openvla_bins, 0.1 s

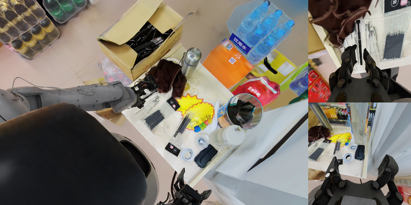R 172 297 909, 60 -70 40, 78 61 -11, 121. L -57 -16 1078, 31 1 95, 50 85 -17, 17. Camera 1083, -1 -19 -98

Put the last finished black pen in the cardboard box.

128 128 128 128 128 128 255 128 128 130 128 128 128 36
